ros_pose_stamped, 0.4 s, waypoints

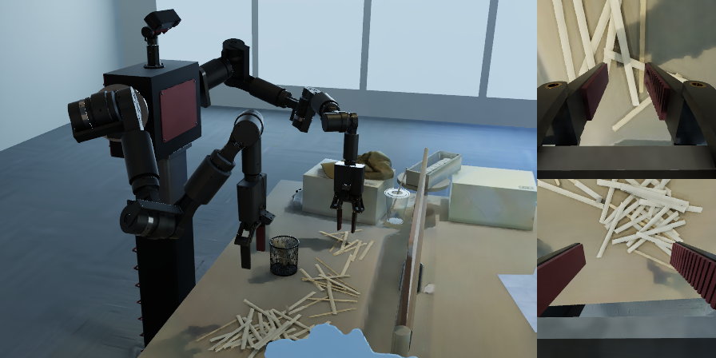R 446 -434 181, 0 2 -100, -1 -100 -2, 86. L 561 115 53, 1 -6 -100, -100 9 -1, 40. Camera 943 -1675 885, -32 88 -34, 94 35 0
right_pose: {position: {x: 0.4459, y: -0.4337, z: 0.1813}, orientation: {x: -1.000, y: 0.006, z: -0.001, w: 0.011}}
right_gripper: {position: 0.0856}
left_pose: {position: {x: 0.5607, y: 0.1147, z: 0.0532}, orientation: {x: 0.673, y: -0.739, z: 0.022, w: 0.017}}
left_gripper: {position: 0.0404}

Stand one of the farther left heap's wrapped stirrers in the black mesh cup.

right_pose: {position: {x: 0.4460, y: -0.4339, z: 0.1813}, orientation: {x: -1.000, y: 0.006, z: -0.001, w: 0.011}}
left_pose: {position: {x: 0.5581, y: 0.1370, z: 0.0257}, orientation: {x: 0.683, y: -0.730, z: 0.004, w: 0.005}}
left_gripper: {position: 0.0412}
